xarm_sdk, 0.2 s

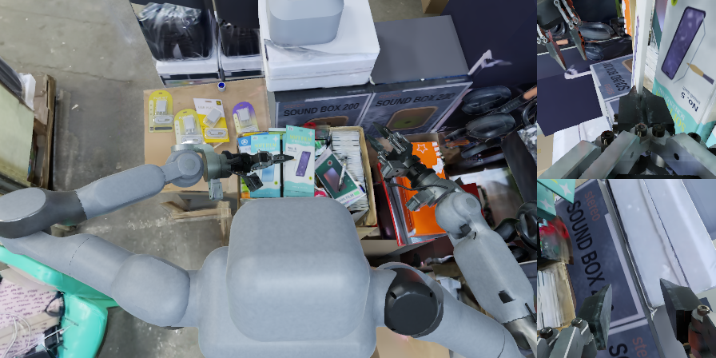R 433 -251 379, 81 56 -17, 33 -19 93, 43. L 375 -32 332, 21 -93 -31, 12 34 -93, 3. Camera -18 29 1316, 32 0 -95, 0 -100 0
right.set_servo_cartesian([432.5, -251.4, 379.5, 100.6, -19.7, 121.2])
right.set_gripper_position(419)
left.set_servo_cartesian([375.1, -31.6, 332.2, -108.6, 10.7, -170.9])
left.set_gripper_position(27)

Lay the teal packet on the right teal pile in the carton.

right.set_servo_cartesian([432.5, -251.1, 379.6, 100.5, -19.7, 121.3])
right.set_gripper_position(427)
left.set_servo_cartesian([375.5, -30.5, 320.6, -108.6, 10.7, -169.9])
left.set_gripper_position(0)
